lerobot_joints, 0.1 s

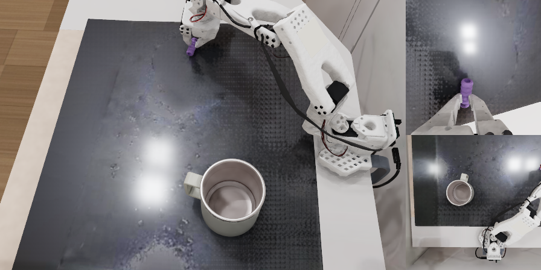R joints 39 51 -45 68 37, 252 -196 27, 24 -17 -96, 96 -6 26, 7. Camera 175 272 558, 6 -45 -89, -100 -8 -3
{"j1.pos": 38.6, "j2.pos": 51.3, "j3.pos": -45.3, "j4.pos": 67.5, "j5.pos": 36.7, "grip.pos": 6}

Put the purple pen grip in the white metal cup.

{"j1.pos": 31.9, "j2.pos": 41.9, "j3.pos": -41.6, "j4.pos": 72.0, "j5.pos": 41.4, "grip.pos": 0}
